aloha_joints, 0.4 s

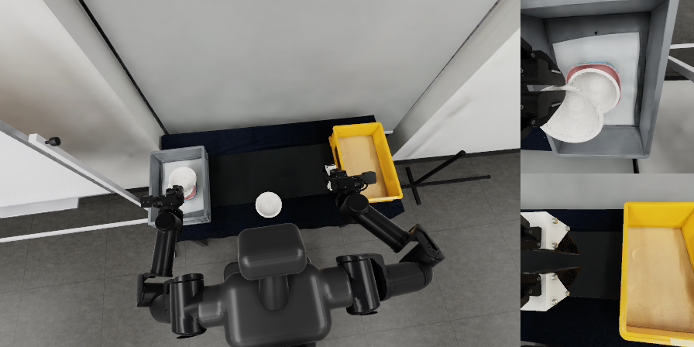R joints -5 -61 28 -123 -145 -40 -56, 481 -330 192, 47 1 -88, -88 -3 -47, 26. L joints -4 34 -9 -95 123 -7 63, 484 371 168, 44 -1 -90, 90 -2 44, 8. Camera 45 17 1477, 35 -2 -94, -11 -99 -2
[-0.068, 0.600, -0.150, -1.659, 2.141, -0.131, 1.095, 0.09, -0.087, -1.058, 0.485, -2.147, -2.530, -0.706, -0.979, 0.31]

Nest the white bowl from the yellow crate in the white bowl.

[-0.077, 0.602, -0.141, -1.609, 2.148, -0.124, 1.067, 0.07, -0.087, -1.058, 0.485, -2.147, -2.530, -0.706, -0.979, 0.31]
